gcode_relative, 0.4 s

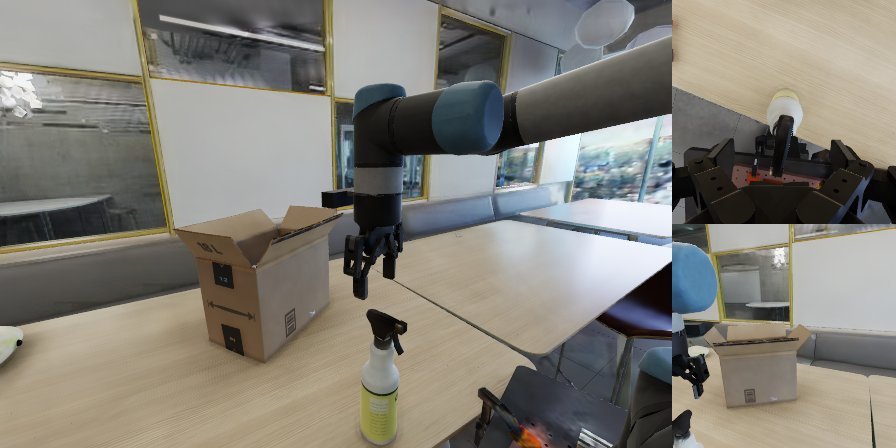R 311 233 297, 0 0 -100, 44 -90 0, 85. Camera -43 467 503, 88 -41 -23, -42 -91 -2

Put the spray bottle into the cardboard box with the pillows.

G91 G1 X-4.1 Y-0.8 Z-2.7 A0.2 B0.0 C1.0 S84.9
